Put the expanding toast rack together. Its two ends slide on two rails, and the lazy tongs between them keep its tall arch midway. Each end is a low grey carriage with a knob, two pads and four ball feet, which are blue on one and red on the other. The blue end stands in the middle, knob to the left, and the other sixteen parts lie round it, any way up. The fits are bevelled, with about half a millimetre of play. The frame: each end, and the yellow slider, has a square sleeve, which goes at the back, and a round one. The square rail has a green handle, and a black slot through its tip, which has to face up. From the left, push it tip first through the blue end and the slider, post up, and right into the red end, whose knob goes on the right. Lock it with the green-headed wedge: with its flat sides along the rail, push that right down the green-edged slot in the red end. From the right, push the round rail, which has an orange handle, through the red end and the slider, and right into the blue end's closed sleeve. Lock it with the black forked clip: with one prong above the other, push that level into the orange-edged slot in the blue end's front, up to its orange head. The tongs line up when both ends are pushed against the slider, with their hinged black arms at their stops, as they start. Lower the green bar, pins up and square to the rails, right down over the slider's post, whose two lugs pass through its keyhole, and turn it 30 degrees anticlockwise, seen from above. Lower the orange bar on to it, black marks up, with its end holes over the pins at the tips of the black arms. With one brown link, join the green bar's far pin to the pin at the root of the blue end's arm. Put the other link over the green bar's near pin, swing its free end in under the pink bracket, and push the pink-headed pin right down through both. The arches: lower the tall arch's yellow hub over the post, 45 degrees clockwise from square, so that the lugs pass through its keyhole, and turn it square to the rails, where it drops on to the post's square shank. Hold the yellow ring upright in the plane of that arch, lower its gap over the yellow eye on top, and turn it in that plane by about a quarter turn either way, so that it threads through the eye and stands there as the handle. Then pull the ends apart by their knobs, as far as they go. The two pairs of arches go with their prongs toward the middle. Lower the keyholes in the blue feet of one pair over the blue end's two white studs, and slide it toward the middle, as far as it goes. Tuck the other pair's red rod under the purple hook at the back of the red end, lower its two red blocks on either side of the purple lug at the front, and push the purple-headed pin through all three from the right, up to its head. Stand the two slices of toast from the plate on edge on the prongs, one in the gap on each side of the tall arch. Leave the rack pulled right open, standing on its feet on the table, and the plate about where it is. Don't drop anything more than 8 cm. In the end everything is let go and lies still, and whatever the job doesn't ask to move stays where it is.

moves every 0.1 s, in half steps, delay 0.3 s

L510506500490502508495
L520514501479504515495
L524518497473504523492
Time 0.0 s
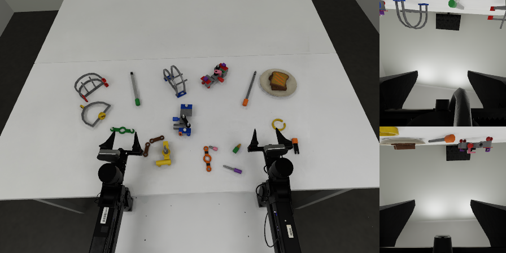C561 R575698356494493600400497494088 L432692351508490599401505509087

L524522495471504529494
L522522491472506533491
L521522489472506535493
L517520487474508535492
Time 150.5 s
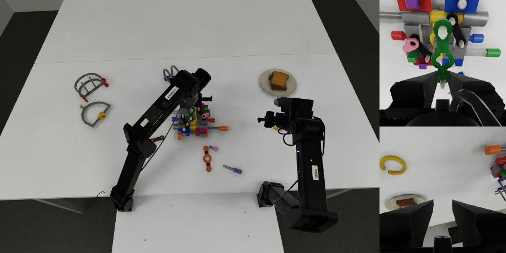C561 R576688364481575563403478497029 L498698387501594535400500502016

L504506504
L504508502
L504508502
L504506504
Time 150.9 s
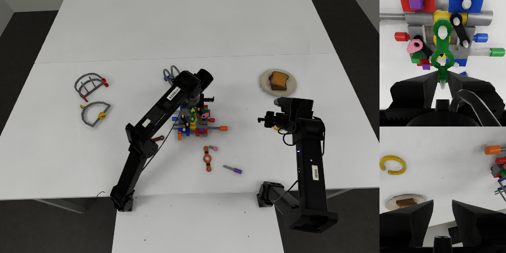C561 R576688364481575563403478497029 L499698387501594535400500503016

L504502502
hold
hold
hold
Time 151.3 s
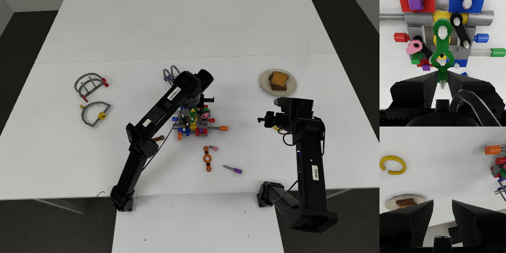C561 R576688364481575563403478497029 L500699388501594534400500504016

L500510500
L500522500
L502518500
L502508502
L502504500
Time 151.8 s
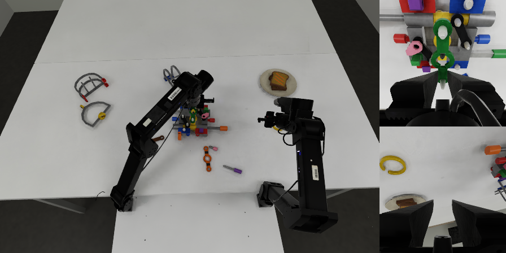C561 R576688364481575563403478497029 L500702387501594533400499504016

L500506500
L500510500
L500512500
L500516500
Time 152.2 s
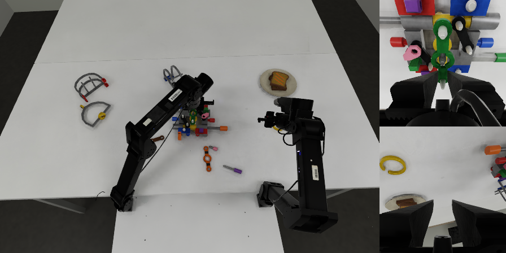C561 R576688364481575563403478497029 L500705388501594534400500504016

L500518500
L500516500
L502514502
L502510502
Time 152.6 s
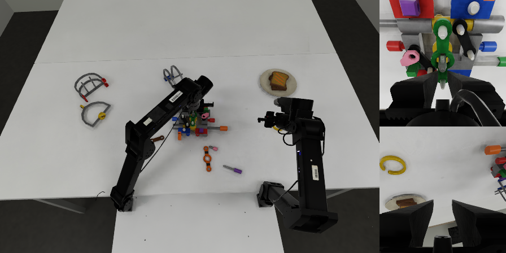C561 R576688364481575563403478497029 L500709388501594534400500504016

L500510500
L500504500
L500498500
L500496498
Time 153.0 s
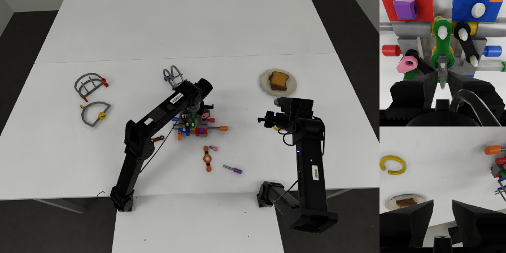C561 R576688364481575563403478497029 L500712388501594534400500504016

L500498498
L496498498500488498490
L494496500500476498490
L490498498500468498490
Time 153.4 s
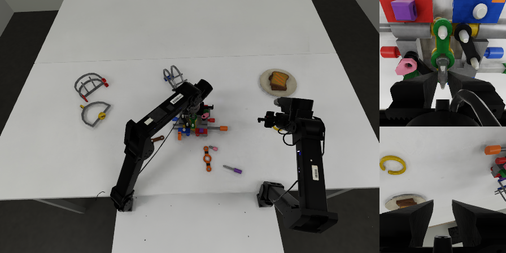C561 R576688364481575563403478497029 L500713388501594534400500503016

L488502497500464500490
L488504497500464502490
L488502495500464502490
L486502495500462502490
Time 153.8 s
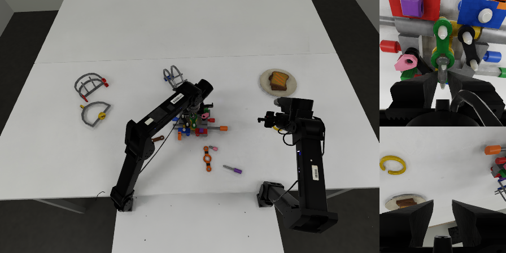C561 R576688364481575563403478497029 L499712388498594534401502488016

L486502495500462502490
L488502495500466502490
L488502495500470502490
L492508496500480502490
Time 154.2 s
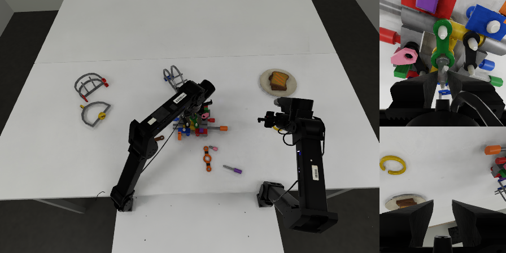C561 R576688364481575563403478497029 L497713387489594532407501464016

L494512496500490502490
L496510498
L496504500
L496504498
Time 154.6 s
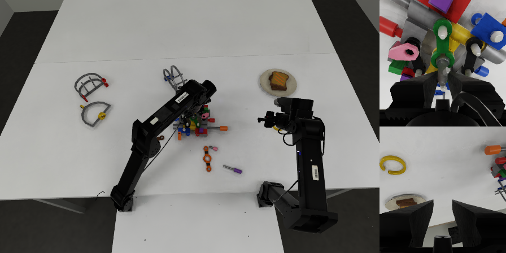C561 R576688364481575563403478497029 L497714387486594531411501455016

L496504500
L496504498
L496504498
L496504500
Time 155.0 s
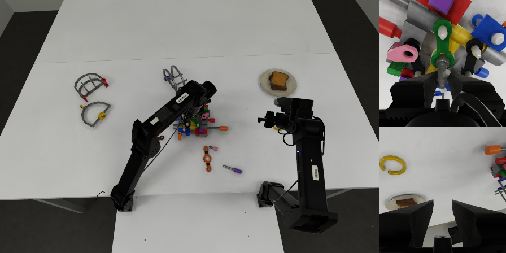C561 R576688364481575563403478497029 L497714387486594531411502455016

L496504498
L496502498
L496502500
L496502500
L500500500500500500514
L502498500500500500510
L502484496500500500507
L506464492
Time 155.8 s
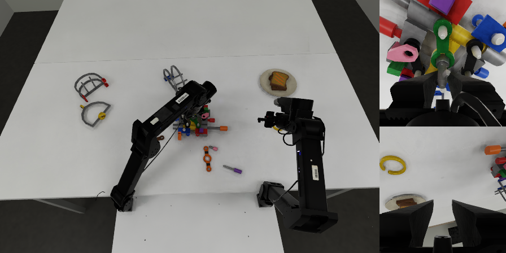C561 R576688364481575563403478497029 L497714387486594531411502454017

L509456488
L509458486
L504472490
L500486496
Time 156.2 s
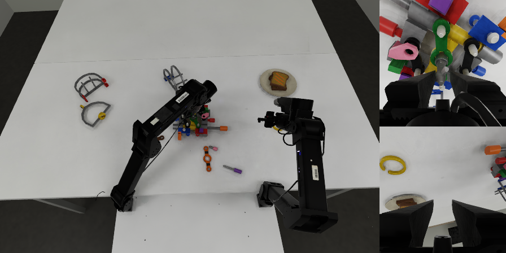C561 R576688364481575563403478497029 L497709385485594530411501454025

L500494498
L502494500
L504490502
L504488502
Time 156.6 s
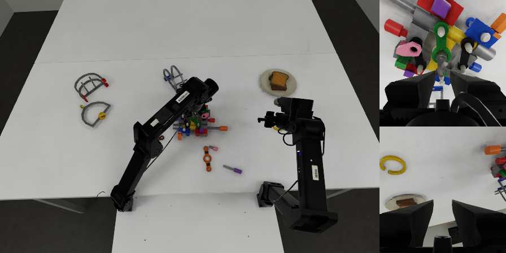C561 R576688364481575563403478497029 L497708384484594529411500454025

L502492500
L502494500
L500496500
hold
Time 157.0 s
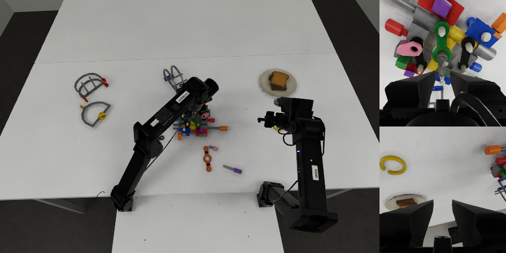C561 R576688364481575563403478497029 L498707385485594530411501454025

hold
hold
hold
L517500479504504504500
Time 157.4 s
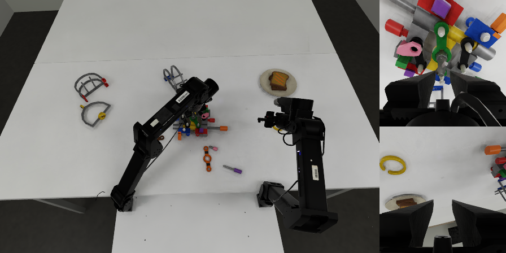C561 R576688364481575563403478497029 L498707384485594531411501454025

L534502458508506508500
L545502442510508508500
L543504442510508508500
L537504446512506507500
L533504444512506509500
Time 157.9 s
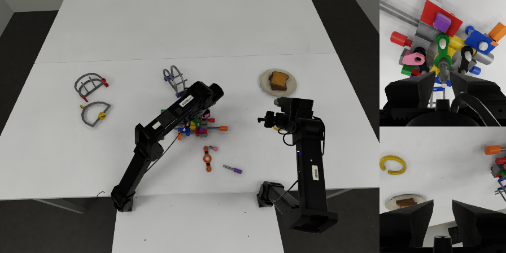C561 R576688364481575563403478497029 L504707376482592536409498459025

L531502441514508507500
L527504441514508507500
L525506441516508507500
L523510439516508507500
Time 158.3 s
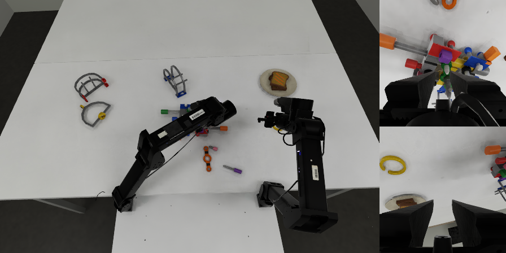C561 R576688364481575563403478497029 L510708366479588543407496464025

L521512439516510505500
L519512439516510503500
L515514441518510503500
L513518441518510503500
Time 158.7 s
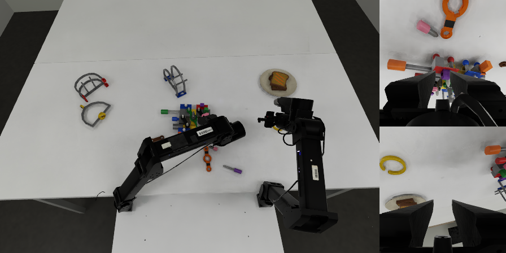C561 R576688364481575563403478497029 L515710351480582554404495472025

L511520440518510503500
L509520440518510501500
L504512466512506499500
L499510470510506498500
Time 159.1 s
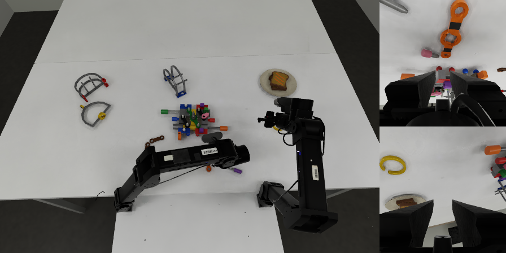C561 R576688364481575563403478497029 L518714340483576563402496478025

L493510470512506499500
L496514462512508501500
L499508476508506498500
L497506486506504498500
